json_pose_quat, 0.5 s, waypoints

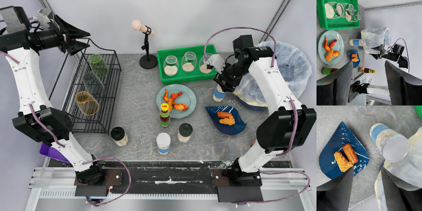R 363 -268 202, 30 24 -92, 86 -48 16, 44. L 422 301 419, 67 -68 -30, 1 -39 92, 48. Camera -115 15 860, 50 3 -87, 1 -100 -3
{"right": {"position": [0.363, -0.268, 0.202], "rotation": [0.026, -0.838, -0.509, -0.196], "gripper": 0.044}, "left": {"position": [0.422, 0.301, 0.419], "rotation": [0.513, 0.781, 0.202, 0.295], "gripper": 0.048}}

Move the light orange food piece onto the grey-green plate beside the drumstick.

{"right": {"position": [0.277, -0.300, 0.111], "rotation": [0.047, -0.741, -0.670, -0.019], "gripper": 0.043}, "left": {"position": [0.422, 0.300, 0.420]}}
